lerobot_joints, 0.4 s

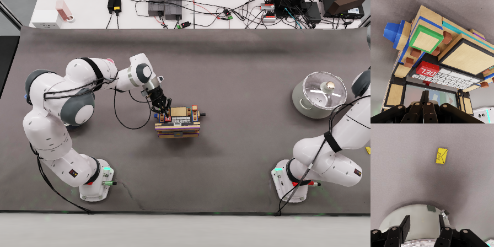R joints -32 46 -22 -65 18 83 27, 463 -957 171, -25 36 -90, -96 -22 18, 47. L joints -38 19 4 -125 -46 113 -35, 293 142 110, -61 -38 -70, 53 -84 -1, 0. Camera -154 26 1214, 34 1 -94, 1 -100 -1
{"right_j1.pos": -31.7, "right_j2.pos": 46.3, "right_j3.pos": -22.0, "right_j4.pos": -64.7, "right_j5.pos": 17.6, "right_j6.pos": 82.7, "right_j7.pos": 27.4, "right_grip.pos": 53, "left_j1.pos": -37.5, "left_j2.pos": 19.3, "left_j3.pos": 3.9, "left_j4.pos": -124.9, "left_j5.pos": -45.8, "left_j6.pos": 112.6, "left_j7.pos": -35.4, "left_grip.pos": 0}

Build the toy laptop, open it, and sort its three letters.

{"right_j1.pos": -38.7, "right_j2.pos": 54.0, "right_j3.pos": -21.6, "right_j4.pos": -56.8, "right_j5.pos": 21.8, "right_j6.pos": 80.9, "right_j7.pos": 25.1, "right_grip.pos": 52, "left_j1.pos": -37.5, "left_j2.pos": 19.3, "left_j3.pos": 3.9, "left_j4.pos": -124.9, "left_j5.pos": -45.8, "left_j6.pos": 112.6, "left_j7.pos": -35.4, "left_grip.pos": 0}
